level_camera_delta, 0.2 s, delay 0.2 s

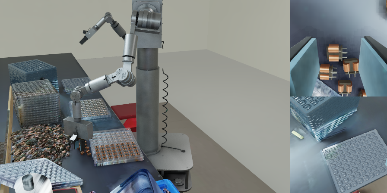R -479 481 2571, -72 69 6, 6 -3 100, 82. L -338 837 1532, 0 100 0, -88 0 48, 32. Base. Camera 885, 0 34 94, 100 0 0

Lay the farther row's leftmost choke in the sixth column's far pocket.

L500505500500500500499 B500500500
